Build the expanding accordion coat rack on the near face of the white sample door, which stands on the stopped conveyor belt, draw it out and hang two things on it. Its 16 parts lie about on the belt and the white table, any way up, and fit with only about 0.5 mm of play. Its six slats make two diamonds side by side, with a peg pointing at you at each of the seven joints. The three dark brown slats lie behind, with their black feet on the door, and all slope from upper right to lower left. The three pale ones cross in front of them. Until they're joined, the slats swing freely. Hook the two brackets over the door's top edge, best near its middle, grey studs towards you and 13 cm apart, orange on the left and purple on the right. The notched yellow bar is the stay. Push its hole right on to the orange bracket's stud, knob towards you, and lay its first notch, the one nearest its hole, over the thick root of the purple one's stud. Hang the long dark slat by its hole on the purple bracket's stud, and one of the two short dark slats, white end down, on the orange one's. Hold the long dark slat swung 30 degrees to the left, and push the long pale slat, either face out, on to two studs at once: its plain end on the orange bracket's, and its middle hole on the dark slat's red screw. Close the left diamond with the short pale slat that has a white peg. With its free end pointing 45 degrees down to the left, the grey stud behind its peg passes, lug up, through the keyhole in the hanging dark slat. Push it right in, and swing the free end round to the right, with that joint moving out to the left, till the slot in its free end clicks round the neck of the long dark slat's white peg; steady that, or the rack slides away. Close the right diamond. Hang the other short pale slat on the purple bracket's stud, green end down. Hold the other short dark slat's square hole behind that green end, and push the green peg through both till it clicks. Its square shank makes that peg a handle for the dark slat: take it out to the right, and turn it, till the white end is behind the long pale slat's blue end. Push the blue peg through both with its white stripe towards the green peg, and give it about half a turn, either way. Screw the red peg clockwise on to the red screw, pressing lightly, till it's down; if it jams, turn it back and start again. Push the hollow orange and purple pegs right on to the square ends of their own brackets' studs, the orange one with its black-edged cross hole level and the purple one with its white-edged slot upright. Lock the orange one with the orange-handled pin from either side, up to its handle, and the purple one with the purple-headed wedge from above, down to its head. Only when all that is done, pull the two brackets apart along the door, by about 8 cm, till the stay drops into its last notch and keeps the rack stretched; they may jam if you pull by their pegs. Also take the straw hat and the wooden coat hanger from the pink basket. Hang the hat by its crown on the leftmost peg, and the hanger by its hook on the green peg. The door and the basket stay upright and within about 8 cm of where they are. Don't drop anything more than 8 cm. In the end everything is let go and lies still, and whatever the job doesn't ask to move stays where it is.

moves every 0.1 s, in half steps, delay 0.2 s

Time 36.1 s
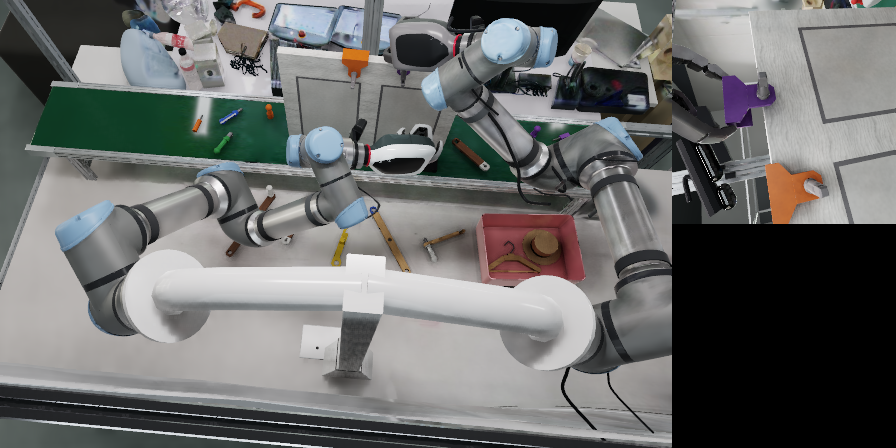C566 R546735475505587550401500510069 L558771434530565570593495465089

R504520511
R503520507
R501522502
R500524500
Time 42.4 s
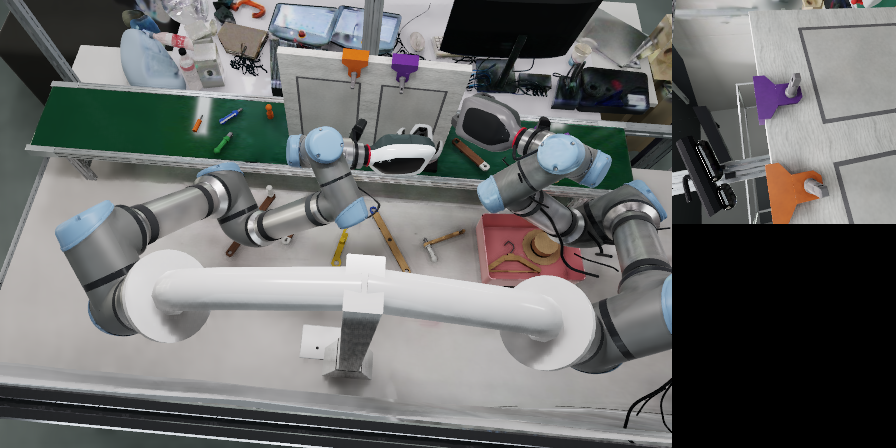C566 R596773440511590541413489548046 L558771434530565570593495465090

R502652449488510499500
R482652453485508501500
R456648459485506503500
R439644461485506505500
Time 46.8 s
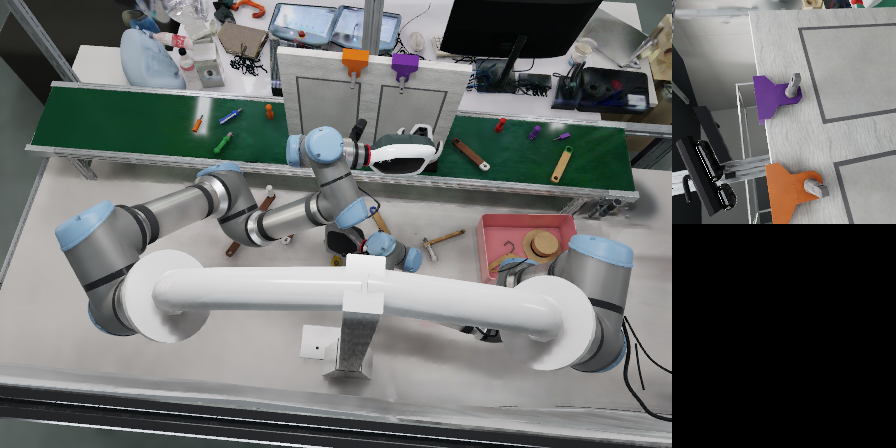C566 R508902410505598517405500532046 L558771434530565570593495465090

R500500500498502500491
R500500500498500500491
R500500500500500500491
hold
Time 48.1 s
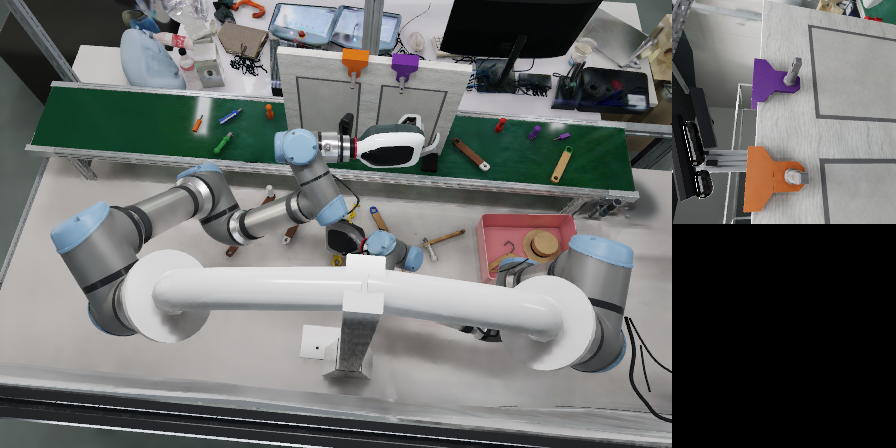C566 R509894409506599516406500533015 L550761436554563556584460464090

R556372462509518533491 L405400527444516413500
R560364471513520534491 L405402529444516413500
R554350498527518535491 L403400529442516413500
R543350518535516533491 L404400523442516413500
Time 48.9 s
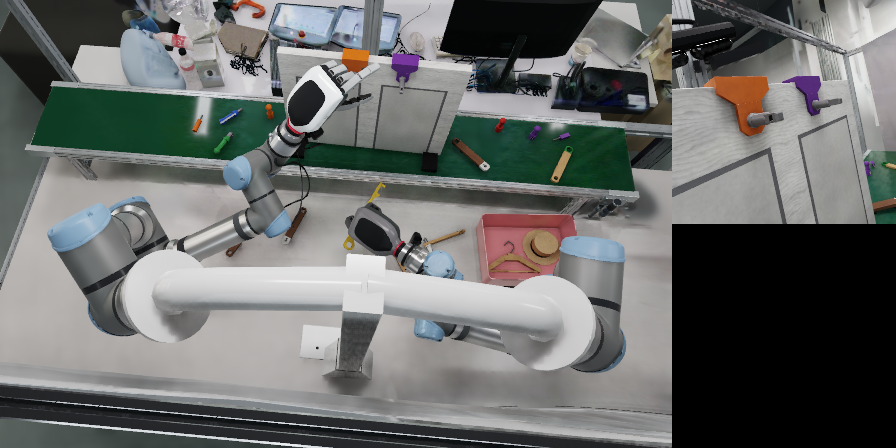C566 R523845409477585547421455541014 L517723444599493514492401512090

R506354571562530517491 L471476510484504474500
R506356571562532517491 L487488503493502488500
R507354565558534518491
R508350563557534521491
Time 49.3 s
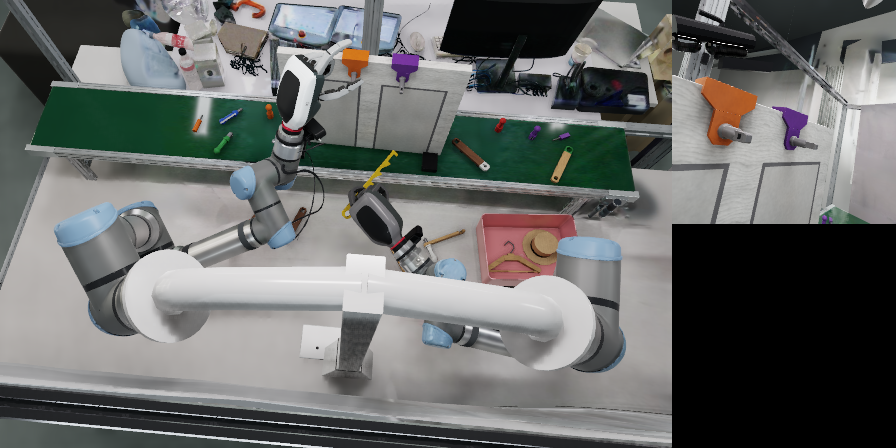C566 R524818422479558579433432532014 L509716445595472512469409527090

R513346559552534524491
R513346557549534528491
R516344553546538533491
R516344553543540537491
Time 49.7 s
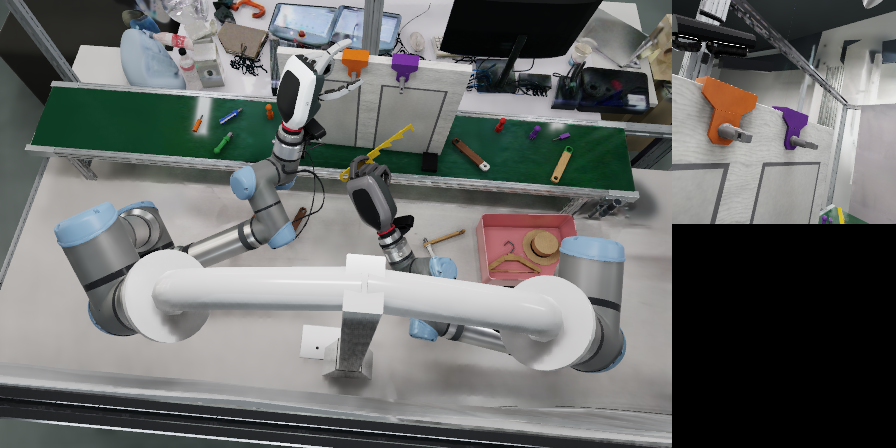C566 R525791433492526596450415518014 L510716446595472512470409527090

R520350556538546538491
R523356561534548539491
R523394567524540528491
R520428572514526520491
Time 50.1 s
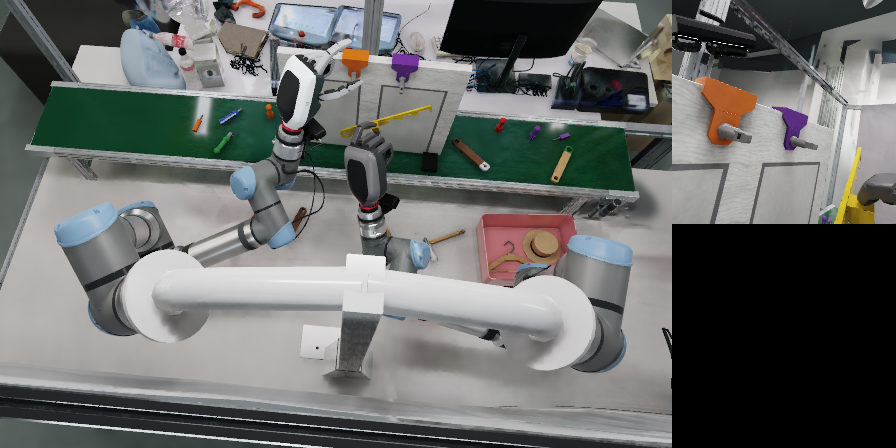C566 R528764443516501599474404506014 L510716446595472512470409527090

R515470561504512507491
R509486547501506504491
R505498524
R502498511
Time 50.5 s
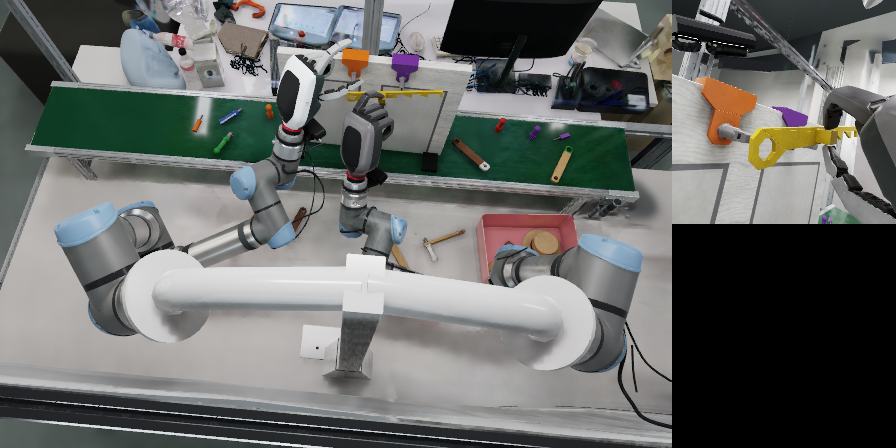C566 R531756454528497596483402502014 L510716446595472512470409527090

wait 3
R499496504
R498496508
R498494518502498500491
R499496522
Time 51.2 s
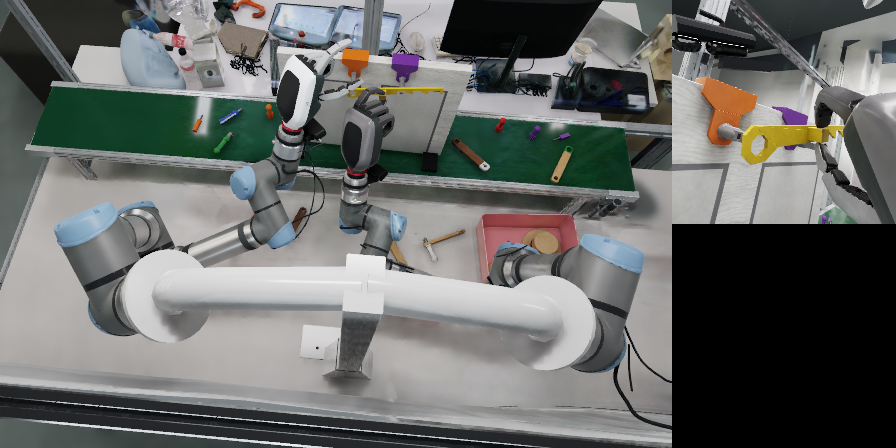C566 R531755456528497596483401502014 L510716446595472512470409527090

R499496529
R501498529
R503500531
R505500532
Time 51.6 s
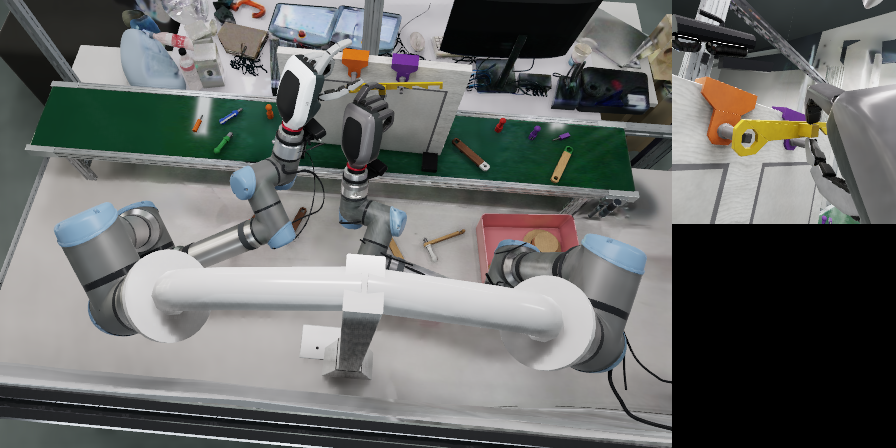C566 R531755460527497596483401501014 L510716446595472512470409527090

R503500531
R503498531
R503498531
R503498531
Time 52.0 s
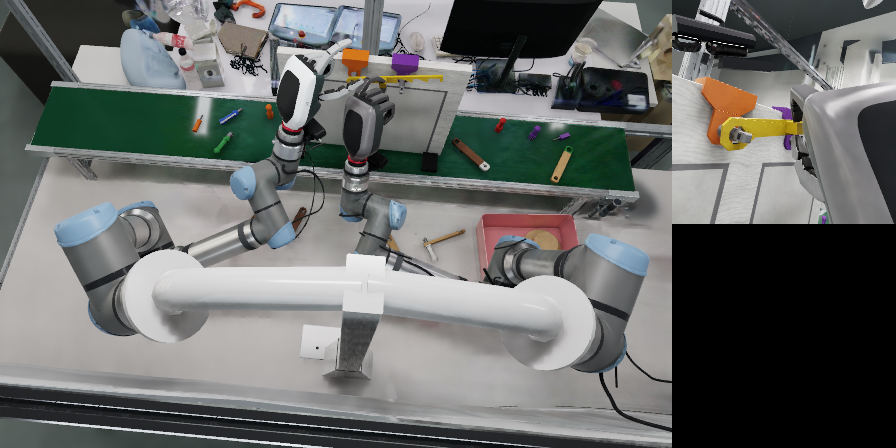C566 R532755466527497596483401501014 L510716446595472512470409527090

R502500525
R502500519
R502500509
R501498504
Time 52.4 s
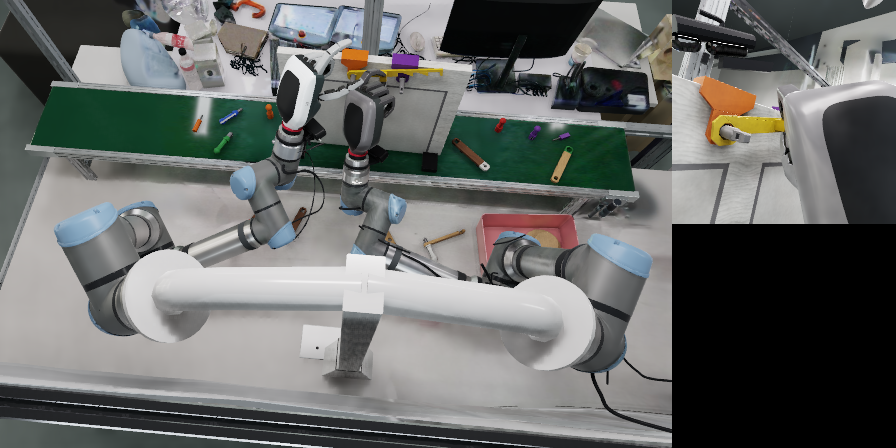C566 R532755470527497596483401501014 L510716446595472512470409527090

hold
hold
R501502502501502502491
R503504503501502506491
R503510503501502513491
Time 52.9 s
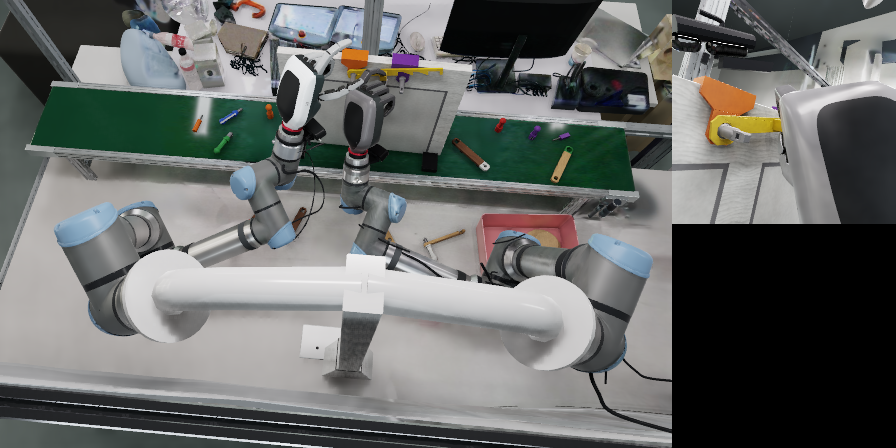C566 R532755470527497596483401501014 L510716446595472512470409527090

R505514503500500516491
R503518503502500519491
R503516503500500516491
R501514502501500513491
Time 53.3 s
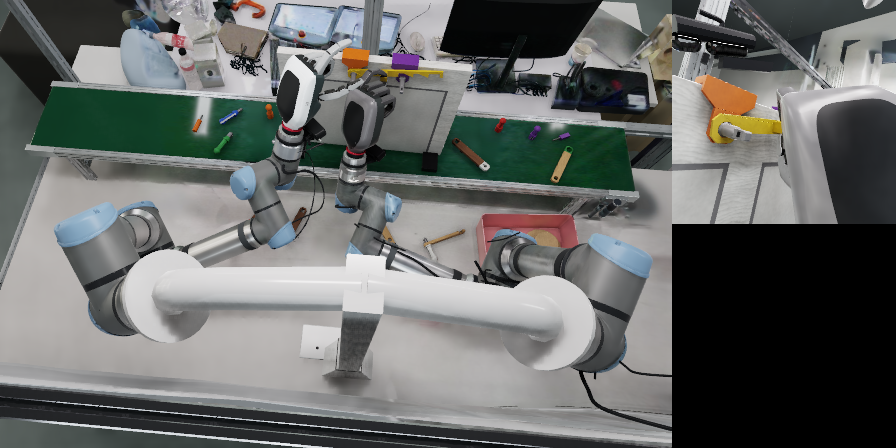C566 R533756471528498596492400500014 L510716446595472512470409527091

R501512502500500510491
R501508502
R500506502
R500504502
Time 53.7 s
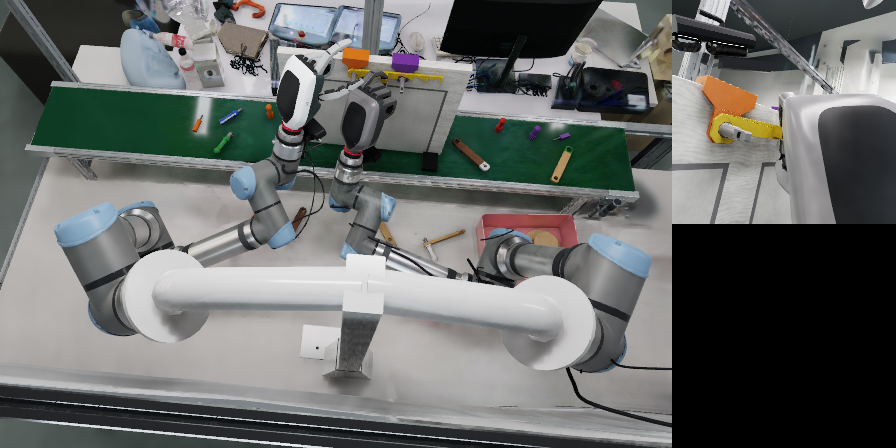C566 R533758471528499596499400499014 L510716446595472512470409527091

R500504502
R500504502
R500504502
R500504502
R500504502
R500504502
R500504502
R500504502
R500504502
R500504502
R500504502498500500529
R500504502498500500529
R500504502498500500518
R500502500500500500506
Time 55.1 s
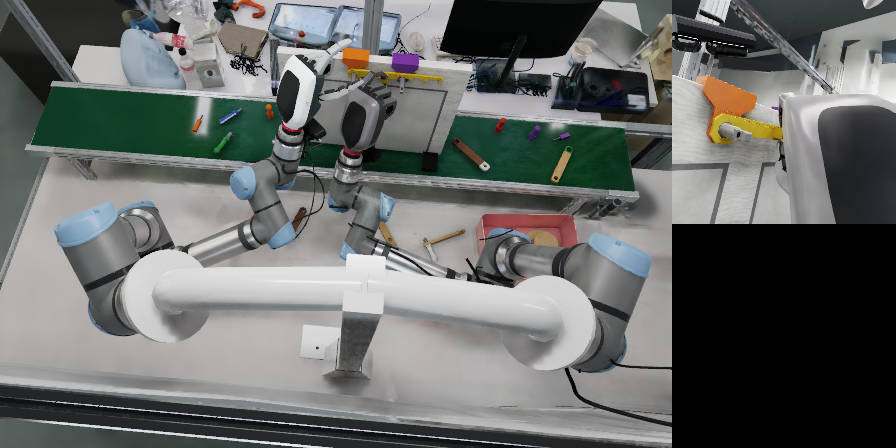C566 R533758471528499596499400500029 L510716446595472512470409527091

hold
hold
hold
hold
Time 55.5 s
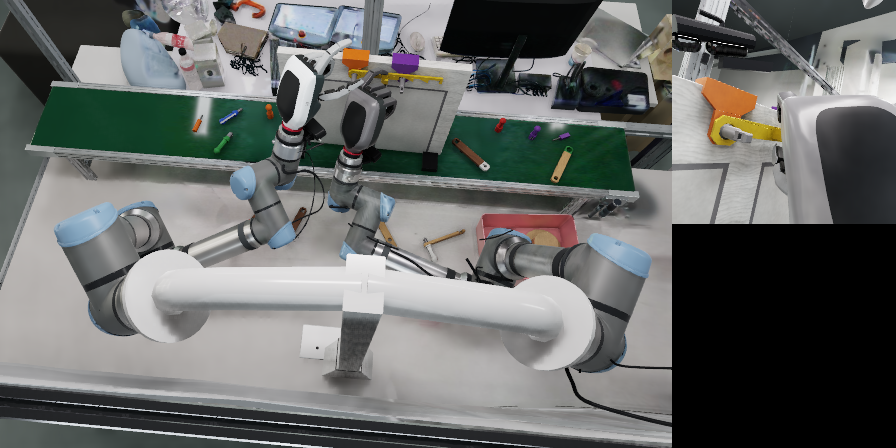C566 R533758471528499596499400500030 L510716446595472512470409527091

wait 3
R499500494
R496500489
R490500465
R486500447
R485500443
R488500454
R493498476
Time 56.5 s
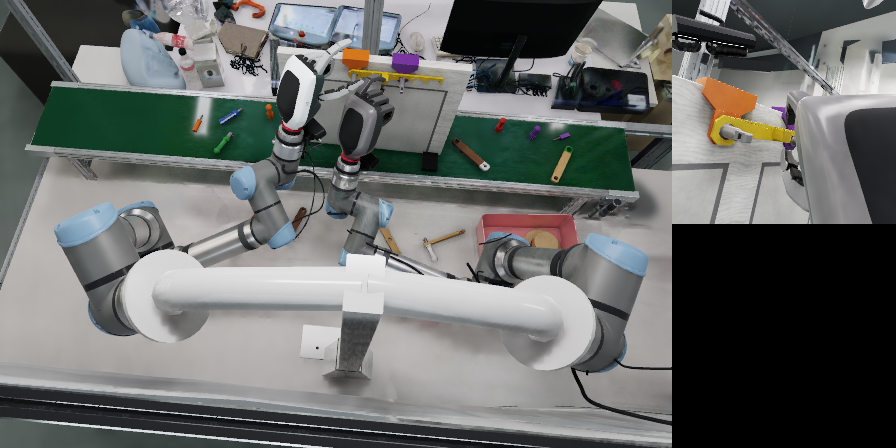C566 R531758463528499596499400500030 L510716446595472512470409527091

R498498489
hold
hold
R508502494508490508500 L497524495504500507461
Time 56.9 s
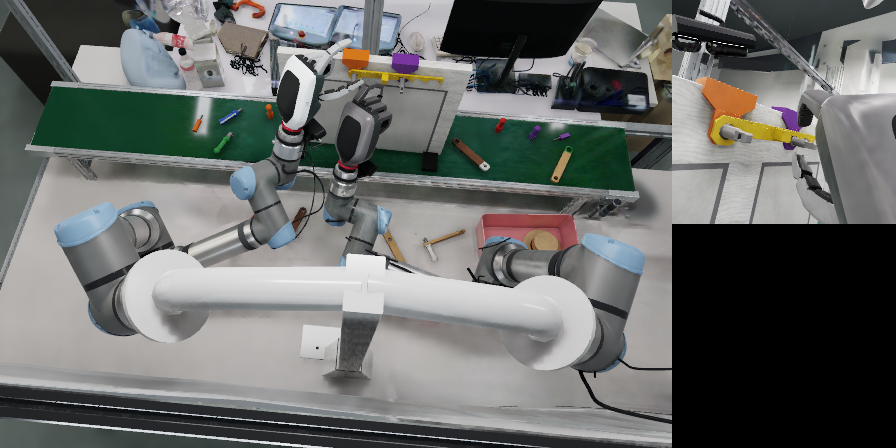C566 R530758460528499596499400500031 L510716446595472512470409527091

R516506485516480518500 L494546490509500514461
R534510471531462536500 L484596482518500529485
R546514463540450546500 L474624478522500536507
R557514458549440555500 L467650476525498543500
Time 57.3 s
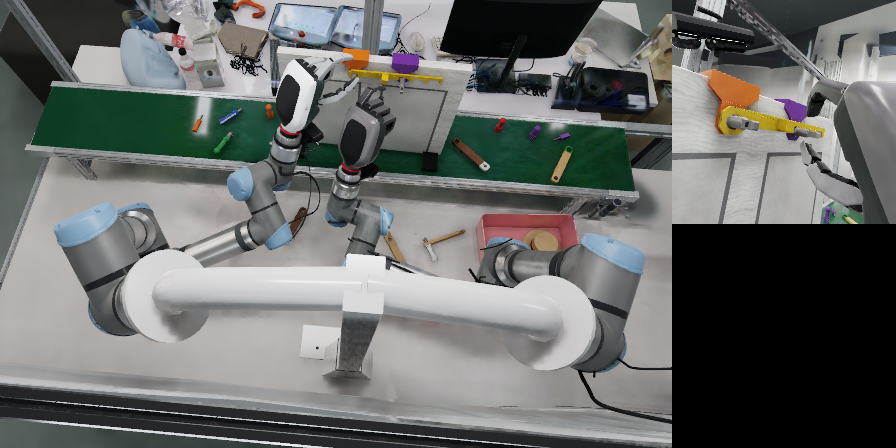C566 R532759458518493598510401491031 L509723444597479511477405523049

R561512459551440555500 L465652473525498543500
R566510462551440555500 L463652475523498542500
R568510463551440553500 L463654475523500540500
R570512463554438550500 L464652477523500540500
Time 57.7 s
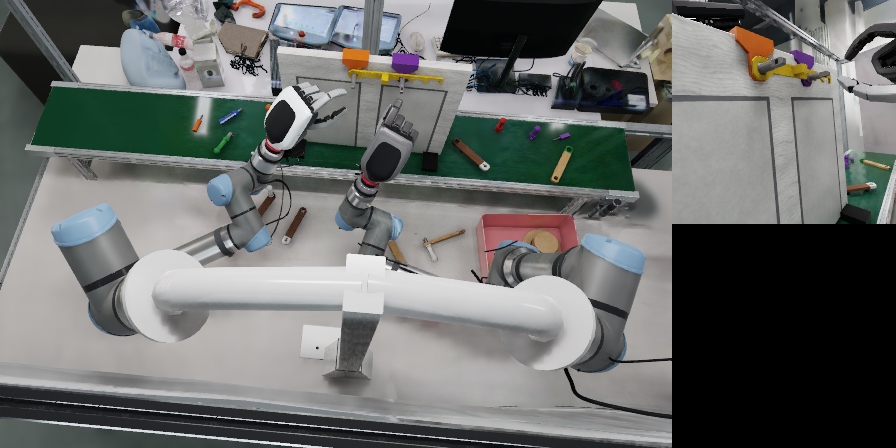C566 R543761450489464593549417474031 L503750438599504510503400508049

R572510463558438549500 L467654476523498540500
R572510463561440547500 L467652476525498543500
R572508465561440545500 L469654476525498543500
R572504463559440545500 L469654476525500543500
